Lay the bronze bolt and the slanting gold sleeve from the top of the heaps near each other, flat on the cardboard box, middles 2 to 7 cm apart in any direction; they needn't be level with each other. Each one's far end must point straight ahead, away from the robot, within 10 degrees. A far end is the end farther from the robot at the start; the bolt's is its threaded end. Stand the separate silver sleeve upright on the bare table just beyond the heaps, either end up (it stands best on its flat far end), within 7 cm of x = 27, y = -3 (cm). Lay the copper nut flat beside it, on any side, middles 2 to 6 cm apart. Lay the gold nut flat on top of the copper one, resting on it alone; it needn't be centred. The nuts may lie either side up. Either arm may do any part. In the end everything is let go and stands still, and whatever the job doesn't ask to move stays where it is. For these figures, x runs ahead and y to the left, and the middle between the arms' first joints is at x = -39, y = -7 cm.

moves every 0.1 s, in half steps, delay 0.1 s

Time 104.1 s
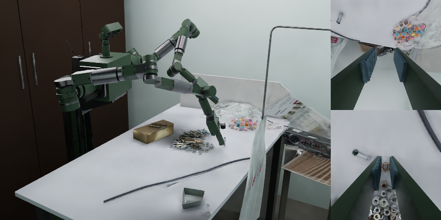C520 R576702667541591494488499401015e487601623 L575663722575564486518500598032e537568799

R501526502
R500518500
R500514500
R500506500500500500518
R501502502500500500518
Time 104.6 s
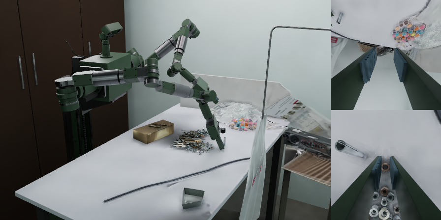C520 R576707667541591494489499401018e488604624 L575663722575564486518500598032e537568799

R500500500500500500511
hold
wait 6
R500482500
R500462500
R478450504505506513500
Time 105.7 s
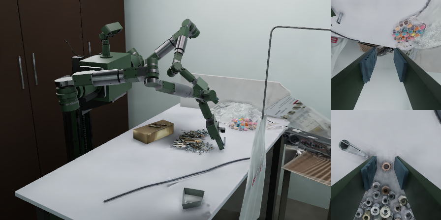C520 R576705668541591495489499401032e488603624 L575663722575564486518500598032e537568799

R455448506510514526500
R433468510516522539490
R421490512519526546490
R418496513519528551495
R416498514519528551500
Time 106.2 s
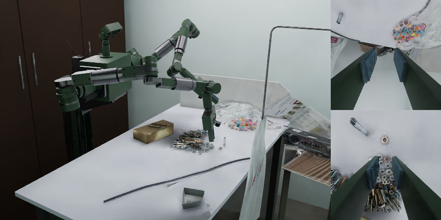C520 R561696669510599501471504404023e487602622 L575663722575564486518500598032e537568799

R420498514517526547500
R424498513517524545500
R435498509515522539500
R443500508512518534500
R467514502508512523500
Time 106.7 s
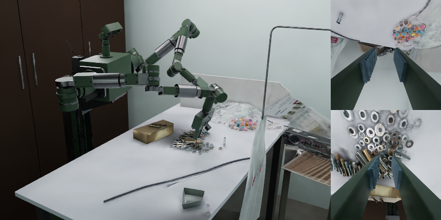C520 R540695673470593519448501415022e489612622 L575663722575564486518500598032e537568799

R486526497507508514500
R498522494503504508500
R502516495
R502508499
hold
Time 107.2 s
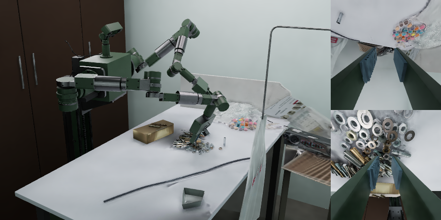C520 R539700672465591523444499417022e490618623 L575663722575564486518500598032e537568799

hold
hold
R502510495
R505516490
R505516492
R504514494
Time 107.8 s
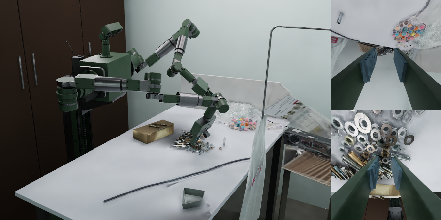C520 R539702670465591523444499417022e490619623 L575663722575564486518500598032e537568799

R505510496
R506508498
R502506499
hold
hold
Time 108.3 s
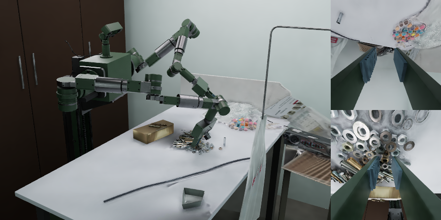C520 R540704670465591523444499417022e490621625 L575663722575564486518500598032e537568799

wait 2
R502502499
R504504499
R504506499
R502506499
R500504500500500500487
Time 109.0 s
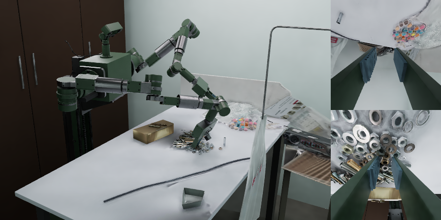C520 R541705669465591523444499417022e490622625 L575663722575564486518500598032e537568799

R500502500500500500487
R500500500500500500495
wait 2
R500494500500500500505
R500490500
R500484500
R500478500
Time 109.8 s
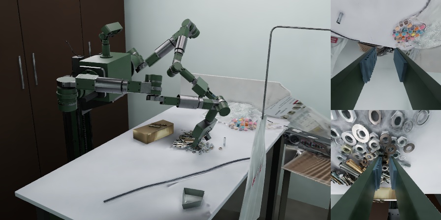C520 R541704669465591523445499417013e490621625 L575663722575564486518500598032e537568799

R502472499
R500470500
R500482500
R499494498
R500500500
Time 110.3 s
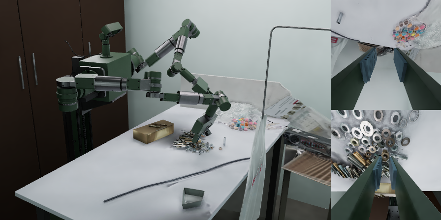C520 R541699669465591523445499417013e490618625 L575663722575564486518500598032e537568799

hold
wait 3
R511500500497498491500
R522502501491494480500
R537500501482490464500
R546500504477486455500
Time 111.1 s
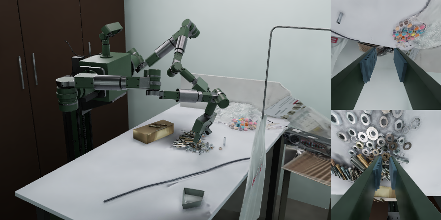C520 R544699670474595517447501415013e489614623 L575663722575564486518500598032e537568799

R553498504473484450500
R555500503472484446500
R549498505475484450500
R544498505477484455500
R543502501480488463500
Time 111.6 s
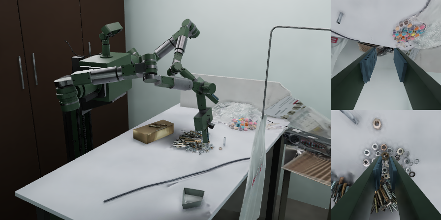C520 R557700671518598494459502409013e487599623 L575663722575564486518500598032e537568799

R541504502482490468500
R537514497489492481500
R534522494495496493500e509534501
R524520491e510538492
R513516495
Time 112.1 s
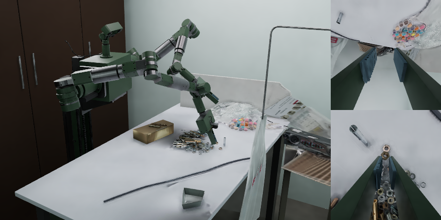C520 R567702670538591485466499406012e487597629 L575663722575564486518500598032e537568799

R506508498
hold
hold
hold
R508506497
R512512493
